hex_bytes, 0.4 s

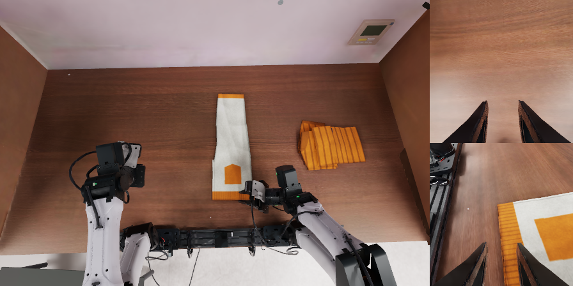R 105 840 110, -85 53 5, 12 10 99, 31. L -263 743 182, -9 92 38, 99 11 -3, 31. Camera 901, 1 93 36, 100 -1 0

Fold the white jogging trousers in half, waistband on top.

6EC84388082D81481AA82800800800800800800A89
